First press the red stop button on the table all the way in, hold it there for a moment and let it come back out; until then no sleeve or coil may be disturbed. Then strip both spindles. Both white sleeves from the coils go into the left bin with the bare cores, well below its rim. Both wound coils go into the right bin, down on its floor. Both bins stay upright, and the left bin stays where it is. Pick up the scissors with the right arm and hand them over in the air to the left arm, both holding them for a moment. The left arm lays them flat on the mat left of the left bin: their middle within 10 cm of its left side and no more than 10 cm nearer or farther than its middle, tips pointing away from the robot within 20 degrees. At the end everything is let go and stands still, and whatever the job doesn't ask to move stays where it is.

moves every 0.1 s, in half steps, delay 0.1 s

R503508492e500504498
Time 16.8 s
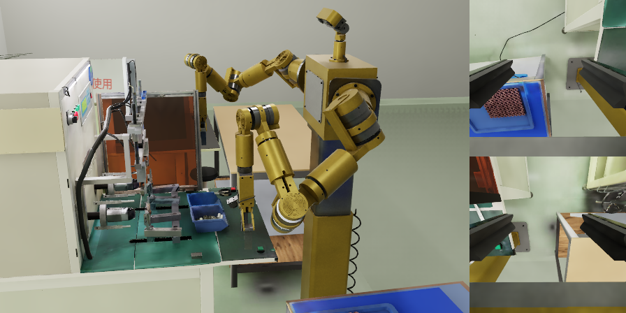C520 R461692811502600501491499600092e494639848 L505691578502600502493499600092e533644542

R515530469504498502500e503512488
R528554442508492505500e504522478
R548574418507486507500e507528471
R572582399503484506500e509532469
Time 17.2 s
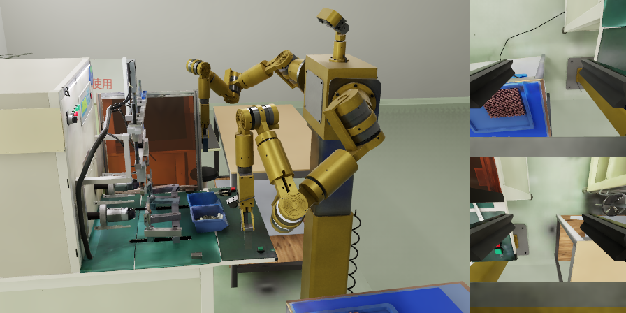C520 R464700802497600504489496599092e495642845 L505692578503600502493498600092e533644542

R597584393500480504500e511532467
R615576395496478502500e511530467
R623562412494480497500e511526471
R609546432492484495500e508520479
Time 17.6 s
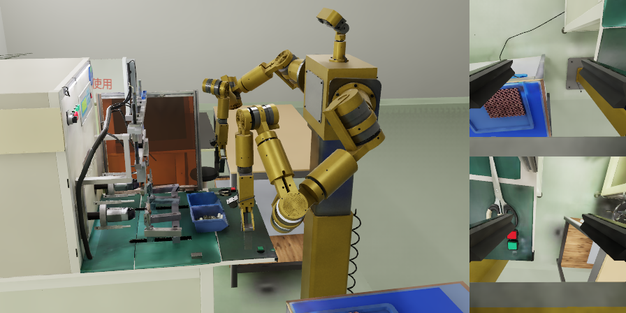C520 R483716780493600502477497597092e497648839 L505692578503600502493498600092e533644542

R574526461494490495500e505512488
R533510489498494498500e503506494
R512504499
R508502501
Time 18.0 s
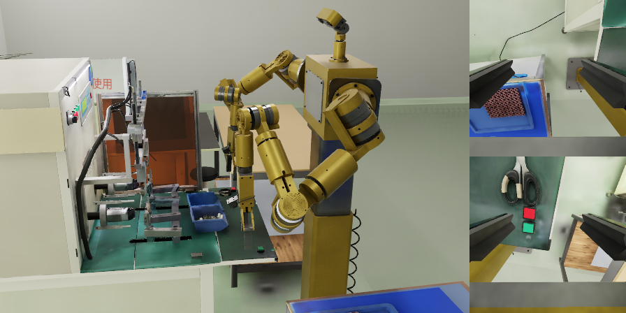C520 R495721773494600498471500596092e498650837 L505692578503600502493499600092e533644542

R506502501
R506502501
R506502501
R504500500
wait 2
R499504492502500502460
R495508485504500504460
R498508482504500504460
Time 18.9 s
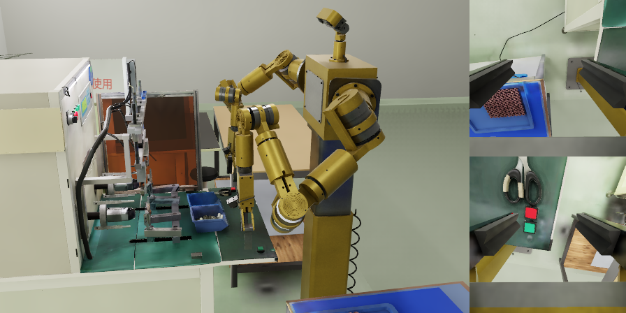C520 R495721772493600499470499596071e498651835 L505692578503600502493499600092e533644542

R498506484504500502460
R498506484502498502460e488486483
R498504484502500504470e485482488
R493502491504500504490
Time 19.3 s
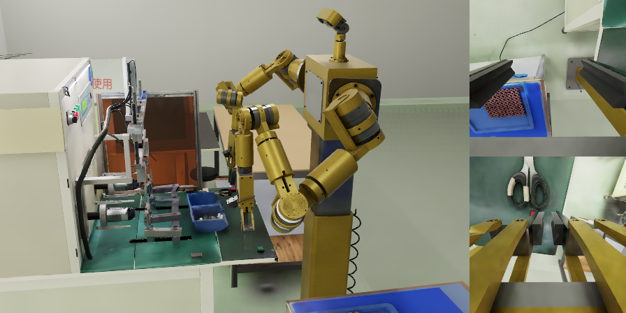C520 R494723769491600501471496596005e497651831 L505692578503600502493499600092e533644542

R497502490
R499504490502500502500
R497504492
R499502492e491488493
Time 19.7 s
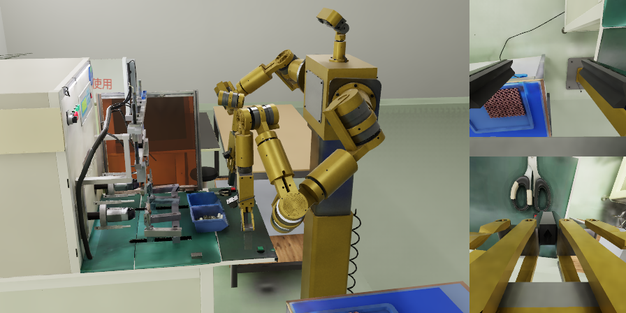C520 R493724767489599503471494596000e496650827 L505692578503600502493499600092e533644542

R498502496500500502500e488484497
R496502500
R500504500
R500504500
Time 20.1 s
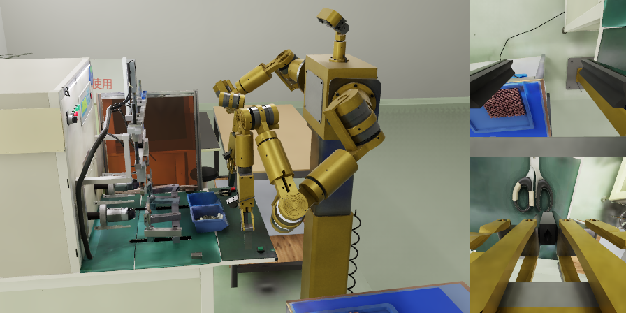C520 R493725766488599503471494595000e495649827 L505692578503600502493499600092e533644542

R500504500
R500504500e492486501
R502506500e490482503
R496504502
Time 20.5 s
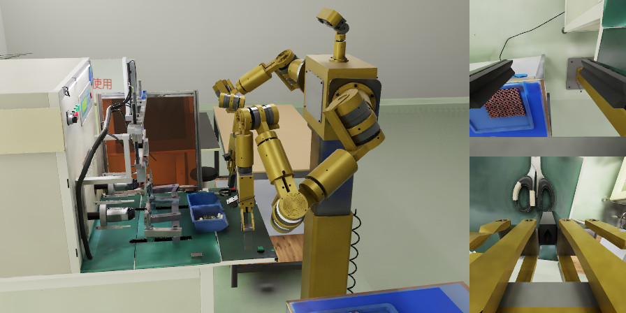C520 R493726766488599503471494595000e494648827 L505692578503600502493499600092e533644542

R498504502
hold
R500504502
R500506502
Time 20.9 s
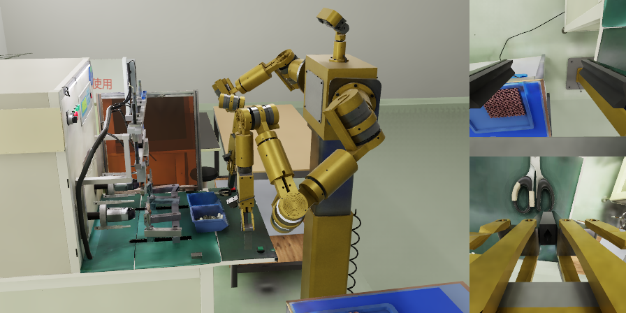C520 R493726766488599503471494596000e494647828 L505692578503600502493499600092e533644542

R502504502e492486501
R500504500e490482501
R496500502
hold
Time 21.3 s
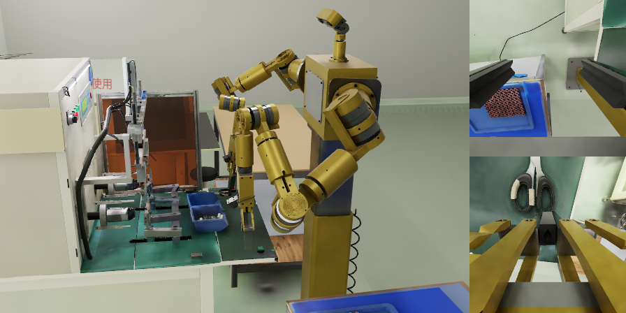C520 R494727766488599503471494595000e493645828 L505692578503600502493499600092e533644542

hold
hold
R500502500
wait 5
L496496504500500502460
L491492509500500502460
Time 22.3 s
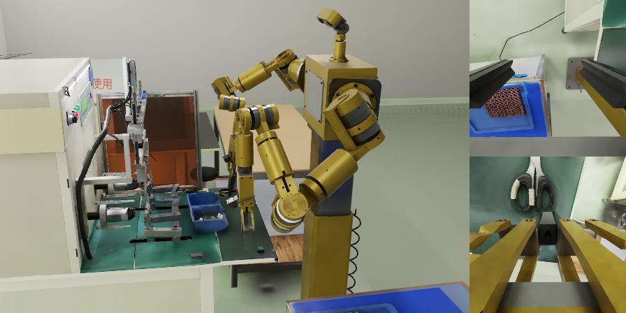C520 R494727766488599503471494595000e493645828 L505691578502600502493498600086e533644542

L486488515500500504460e491470487
L482486518500500504462e492460481
Re492486499 L483484506498500504479
Re490484499 L483484512499500506492
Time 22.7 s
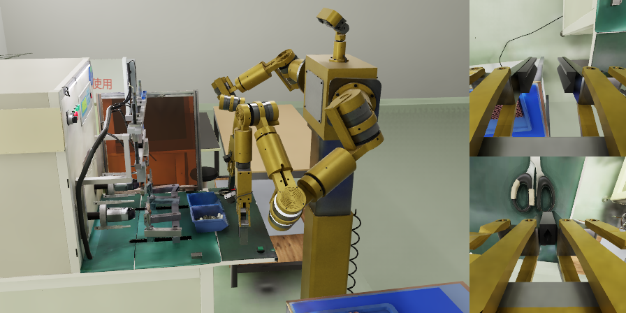C520 R494727766488599503471494595000e493645828 L502689582500600501493499600027e531639541

R496500502 L482484516499500506500e488472497
L482484518499500506500e489468493
L481482512
L482484514500500504500
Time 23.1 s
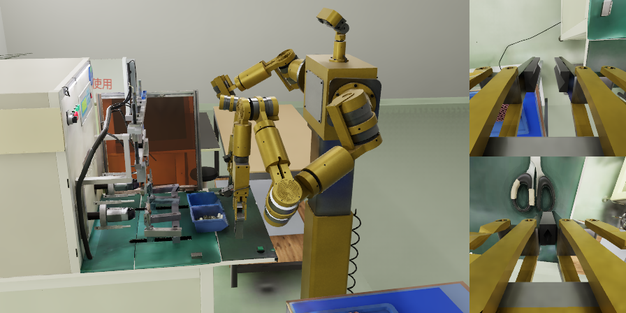C520 R494727766488599503470494595000e491642828 L499686585496600501492499600022e528634541

R500474500e484474494 L462468536499500512500
R500448500e477460490 L444452557498500518500e450456537
R468424481496500518523 L433442572498502522500e445444547
R445412462491502533523 L427434569497502526500
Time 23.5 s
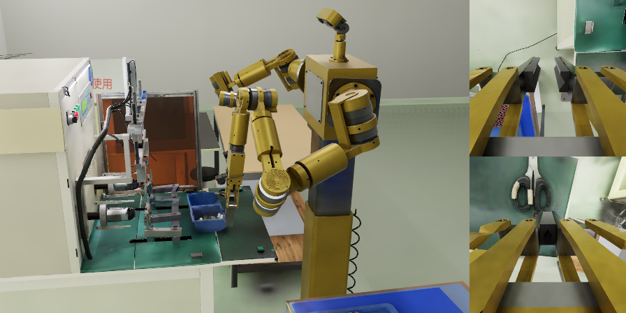C520 R493721766486599503472493596002e489638826 L490679593487599500491499600022e520628548

R433422445490500537518 L428434573497502526500
R424434436490500539500 L428436575497502528500
R426438434490500537500e484460442 L430436575497502530500
R426438434490500537500e485456444 L432436574497502530500e468450561
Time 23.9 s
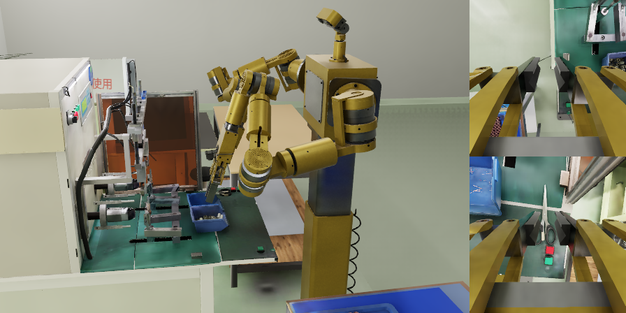C520 R478705755459591497476492597022e485632816 L475665608468595498491499600022e510619561

R420436436490500537500 L432438574495502532500e472452562
R424440436490500537500 L433436572495500534500
R426440438490502537500 L434438574497500534500
R428440437490502535500 L432438574496500536500
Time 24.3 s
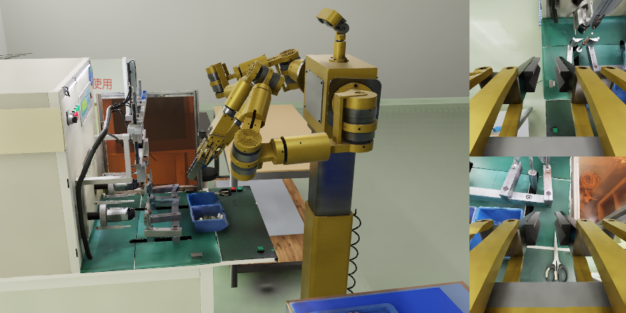C520 R460692742435576492480494598022e484626806 L460652623446584495490500600022e505611573

R460466462494500520500e499478470 L463466545496502520500
R495494489e497484490 L495492514
hold
hold
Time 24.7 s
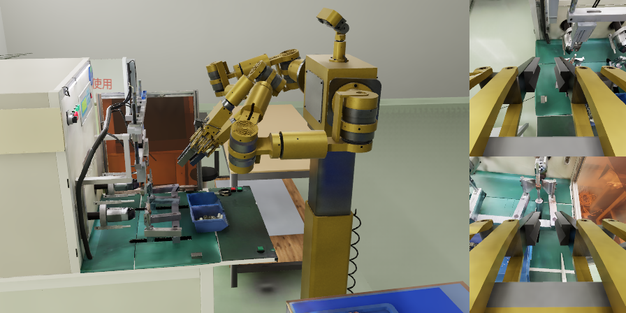C520 R453686736426567490481495598022e484623801 L453646631436576494491500600022e503607580

hold
R494504497500502502500e503502494
R480516494497506506500e505510488
R461532492497512512500e510520481
R445542490496516518500e515530473
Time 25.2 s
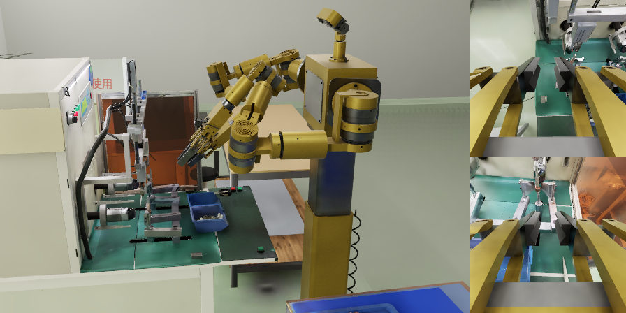C520 R449688735423564491485496599022e485624799 L453646631436576494491500600022e503607580

R433546487496514524500e519536470
R429542485495510532500e521538468
R430528481496504536500e523538466
R435516469498496536500e525538468
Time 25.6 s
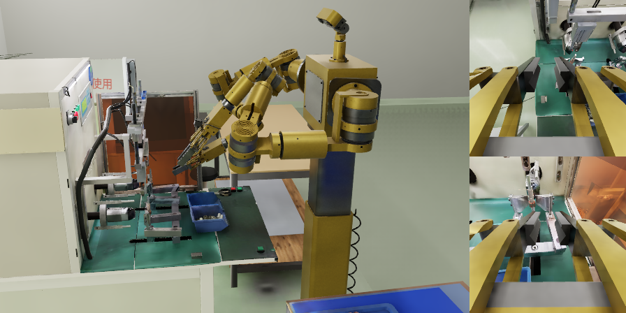C520 R433695732411546497496499600022e488631793 L453646631436576494491500600022e503607580

R445504466496492536500e525534472
R461496464497490532500e523528474
R477492466500490524500e518520480
R488494477501492514500e511512487
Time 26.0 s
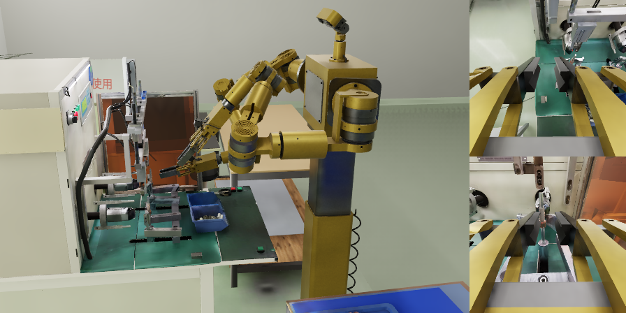C520 R422695725403522490490500600022e493638787 L453646631436576494491500600022e503607580

R497500492e504504496
hold
hold
hold
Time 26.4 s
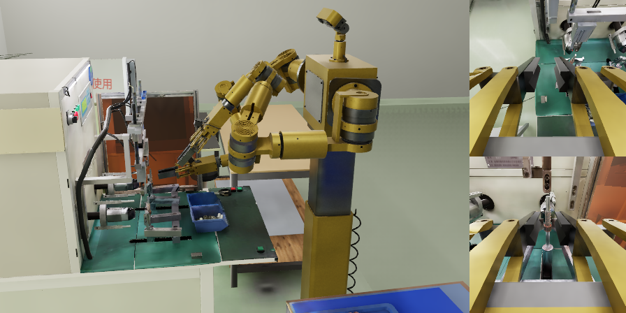C520 R421694723402518488488500599022e494639786 L453646631436576494491500600022e503607581

hold
L498506500e500502502
L492518501498494502500e499506508
L484536502498486502500e498512520
L476552504496482504500e499518528
L470566503493480507500e498524536
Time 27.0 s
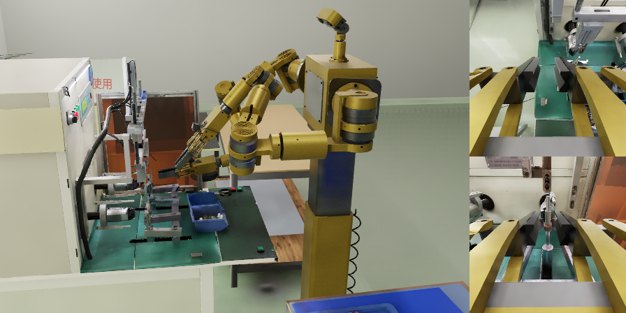C520 R421694723402518488488500599022e494639786 L450651631435575488483501599022e503609583

L463576504491480513500e500532542
L461582504488480517500e501536548
L463586506486482521500e505540553
L463582510485488527500e509546555
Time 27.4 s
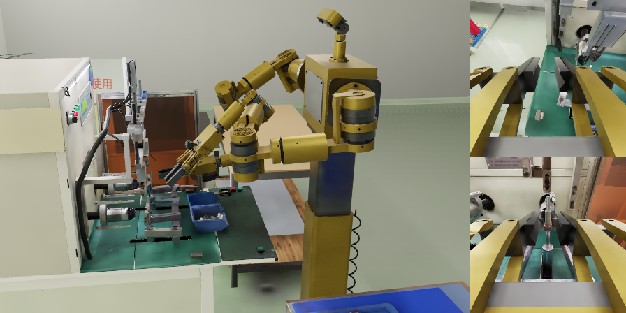C520 R421694723402518488488500599022e494639786 L441666631430566473467504594022e503616592

L464576519485496529500e513550554
L471572529487502531500e515550552
L476564540489508533500e519550550
L483558551491516531500e522550546
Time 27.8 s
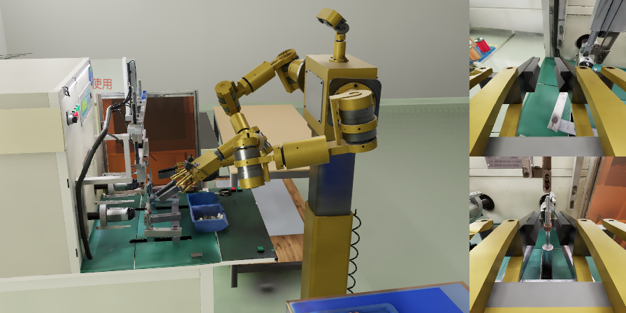C520 R421694723402518488488500599022e494639786 L433680636417544466463503593022e506625603

L492552560493522527500e522546540
L502546562494524523500e523542536
L508540561494522520500e523538534
L511534555496520516500e519532528
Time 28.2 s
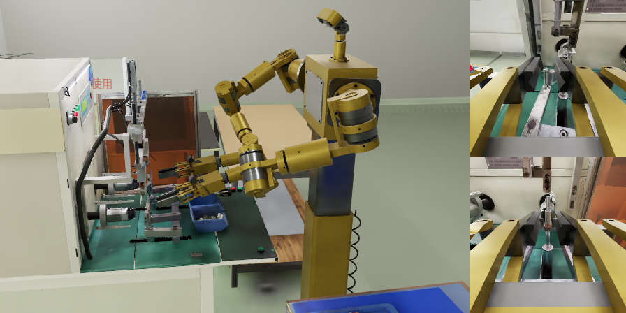C520 R421694723402518488488500599022e494639786 L431690649406524478478500597022e510634611

L512526545497518510500e514524519
L509516527497510506500e509512511
L503508508e503506506
L502504504
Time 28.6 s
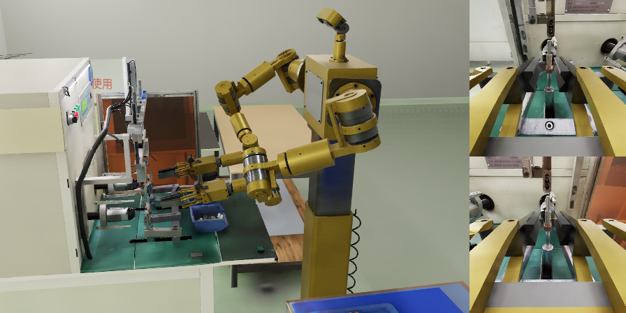C520 R421694723402518488488500599022e494639786 L432694656402517487487500599022e513639615

hold
hold
hold
R492500499 L488500499
R484500498 L476498498
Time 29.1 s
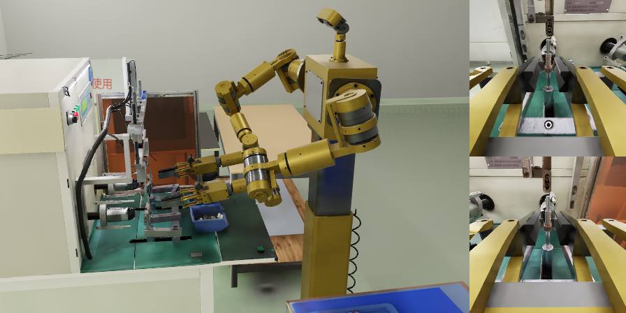C520 R421695723402518488488500599022e494639786 L432695657402517488487500599022e513639615

R482498498 L472496497
R482498500 L472498497
R482498500 L472498497
R482498500 L470496497
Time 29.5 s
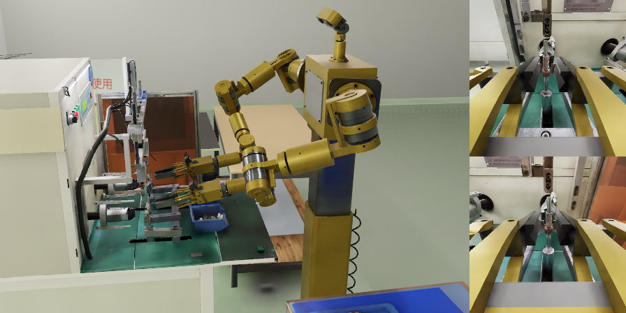C520 R417695722402517487487500599022e494638786 L427695657402518488488500599022e512638615

R486498499 L474496495
R486502501 L480498496
R482504500 L482502498
R486502499 L488502499
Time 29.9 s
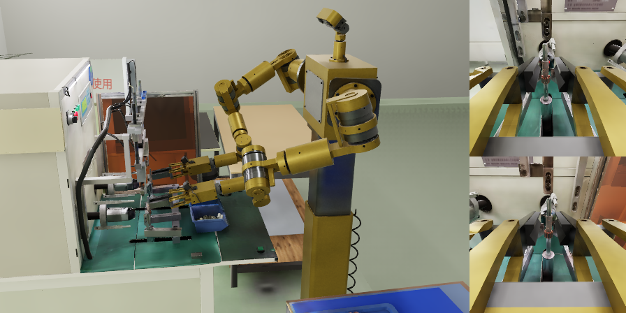C520 R414695722402517487487499599022e493638786 L422695657402517488488500599022e512637615

R492502501 L492502497
R496500500500500500486 L496502498500500500486
R498500500500500500486 L500500500500500500486
R500500500500500500492 L500500500500500500491
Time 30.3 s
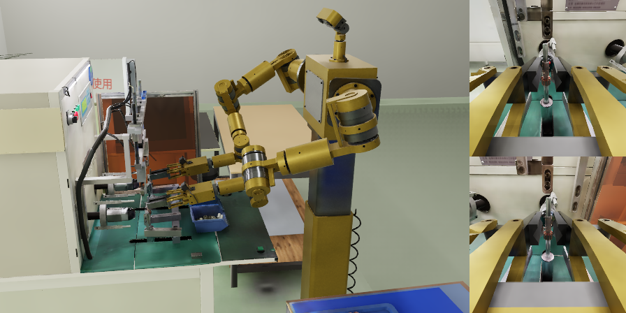C520 R412695722402518488487499599013e493638786 L420695656402517488487500599013e512637615

hold
hold
hold
R500490500 L500490500
R500482500 L500482500
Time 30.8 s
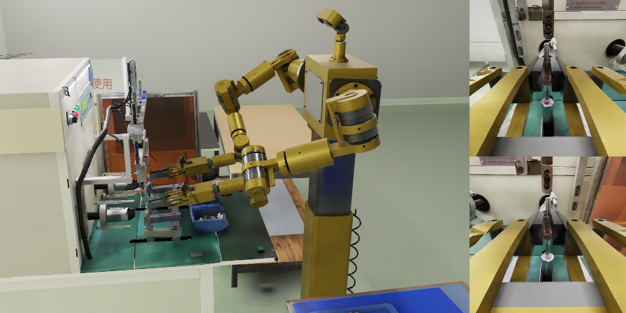C520 R412695722402518488487499599009e493637786 L420695656402517488487500599009e512637614

R498466500 L498466502
R498456500 L498456500
R498450500 L498450500
R498448500 L498448500
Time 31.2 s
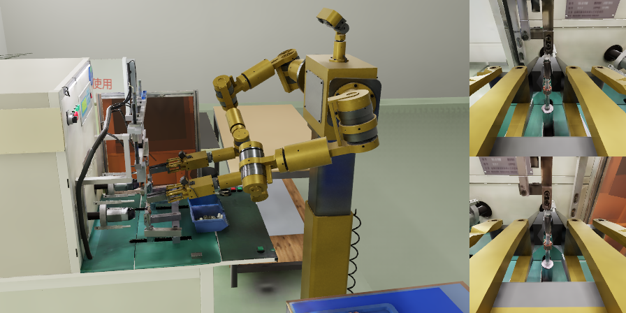C520 R412688722402518488488500599009e491633787 L420688656402518488487501599009e510632613

R496448500 L498450500
R496450500 L498452500
R506462501503496494500 L504464500501502492500
R512472501505490488500 L512474501502504484500
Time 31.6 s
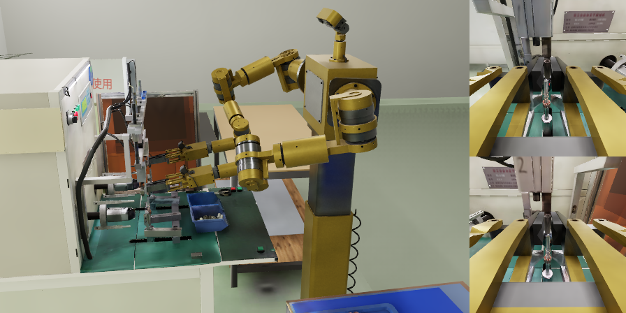C520 R413679722403519487487499599010e487625790 L421679657402519488488501599009e507625610

R528466499508484483500 L530468505503506474500
R545462496511480475500 L547464511501508466500
R546452482511478475500 L553456517504508464500
R543446470511478475500 L554450525504508464500
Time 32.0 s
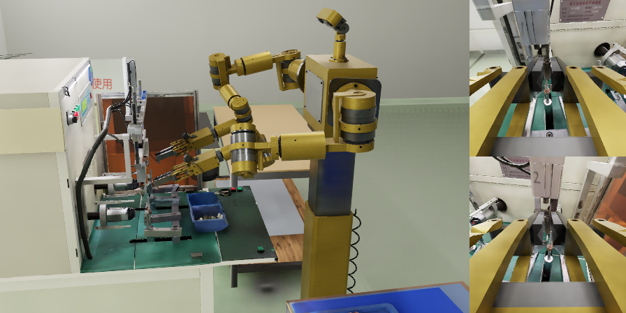C520 R421674720410536477473495596010e482612798 L429674658409540493493503600009e503613603

R520462482505490486500 L528466517504504482500
R496476498 L501480508
Re500508504
Re499508506
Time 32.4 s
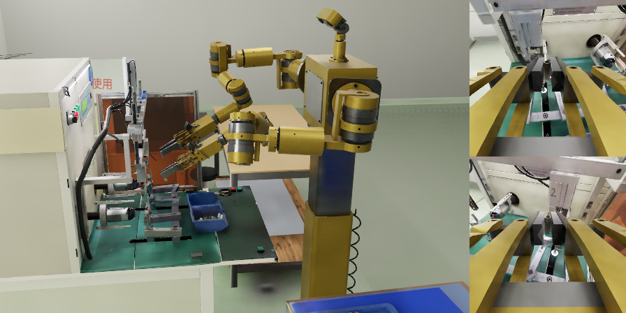C520 R426668717415545472466494594010e481602802 L434668661414551496496501600009e502605601

hold
hold
hold
R511526487505496494500e500508496
R549588449516484479500e505520470
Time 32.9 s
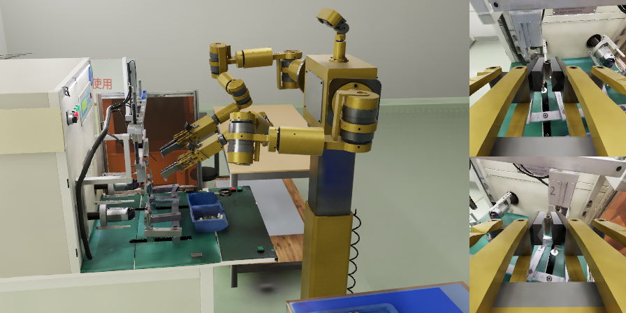C520 R426669717416546472466494594010e481604801 L434668661414551496496501600009e502605601

R600648405526472462500e514532441
R645670378525464450500e522542422
R668652370517464449500e528544420
R656612385508470459500e529538429
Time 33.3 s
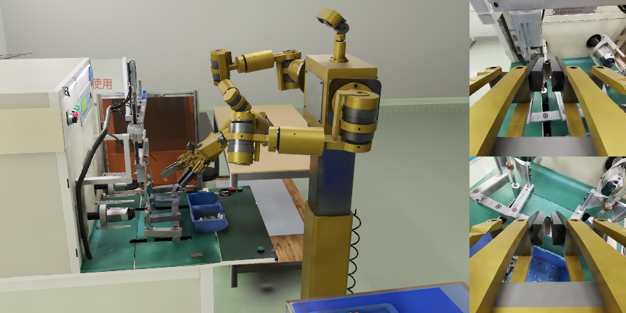C520 R450699696440572466443492582010e484610790 L434668661414551496496501600009e502605601

R606564422503480474500e523526454
R543522468501492490500e510512481
R511504493
hold
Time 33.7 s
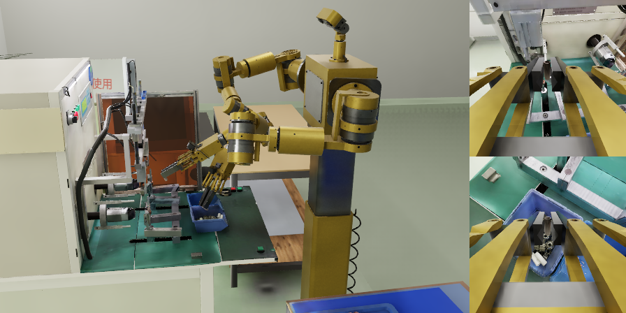C520 R467711683457581461433499574010e488615782 L434668661414551496496501600009e502605601

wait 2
R502512502
R502524504
R504530504
R504530502
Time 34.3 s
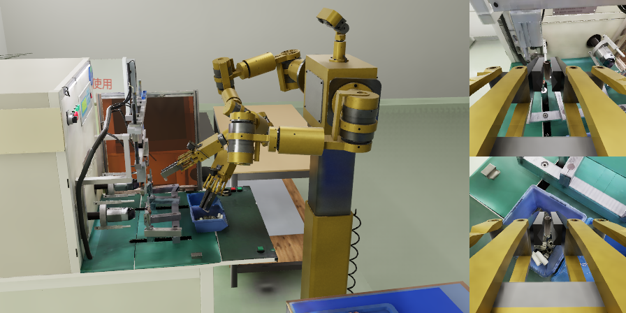C520 R468713683457582461432500574010e488616782 L434668661414551496496501600009e502605601

R506530503
R504520502
R502520502
R500522500
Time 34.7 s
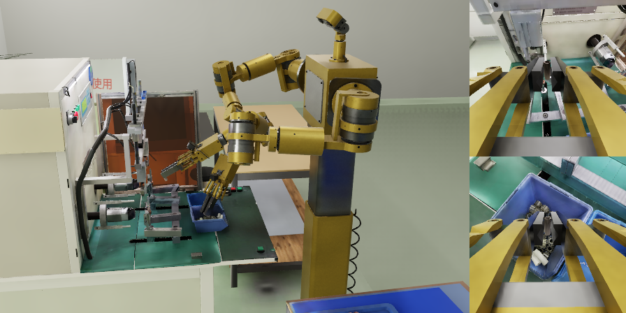C520 R468719683457582461433500574010e489620781 L434668661414551496496501600009e502605601

R502518500
R502512500
R502506500500500500514
R502502500500500500514
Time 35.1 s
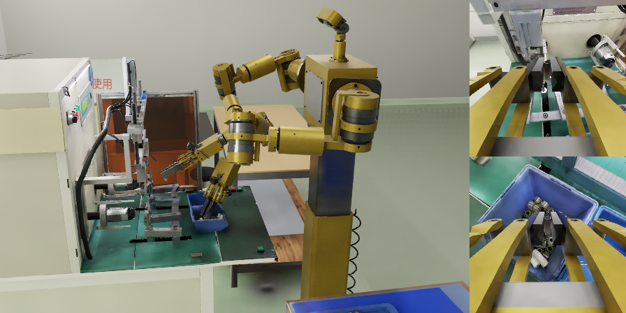C520 R469722683457582461433500574011e489622781 L434668661414551496496501600009e502605601

R500500500500500500510
hold
hold
hold
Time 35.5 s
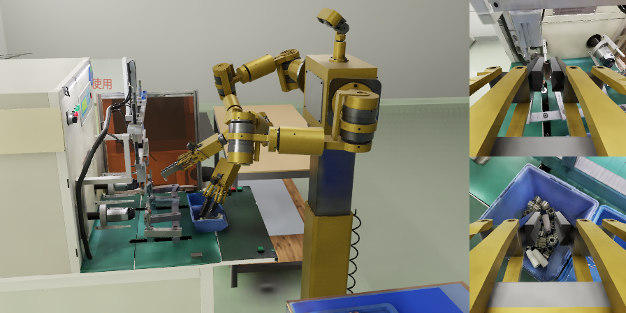C520 R469722683457582461433500574022e489621781 L434668661414551496496501600009e502605601

hold
R500470500
R500442500
R482422514493510513500
R467414529487518527500
R457424548487516531500
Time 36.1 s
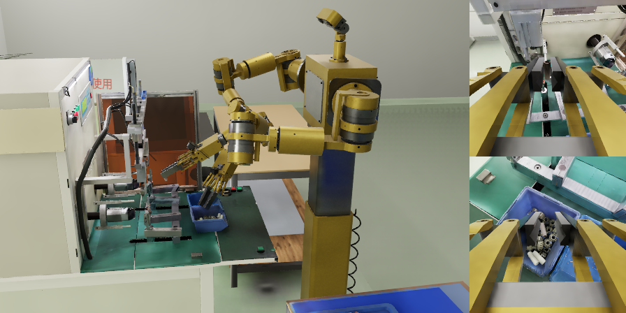C520 R466710686450577462438499578022e488616782 L434668661414551496496501600009e502605601

R447436563487516531500e489498525
R445444571489518529500e491506525
R445448571487518529500
R470470537494508516500
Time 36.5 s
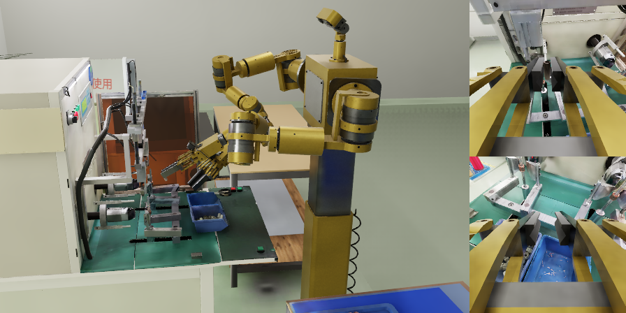C520 R454695700428559463451494587022e486614786 L434668661414551496496501600009e502605601

R497498510
hold
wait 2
R490502501498504502500e502508498
R465510505493512507500e507524495
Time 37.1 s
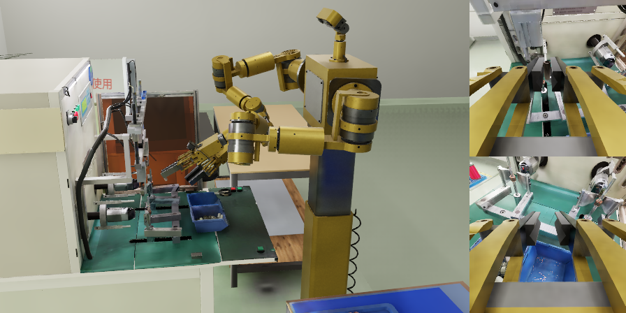C520 R452693703425556464453493588022e486616787 L434668661414551496496502600009e502605601

R437522512489520511500e513544491
R417532522486526517500e519562490
R408536537488528523500e527576489
R411538547489528527500e533582489
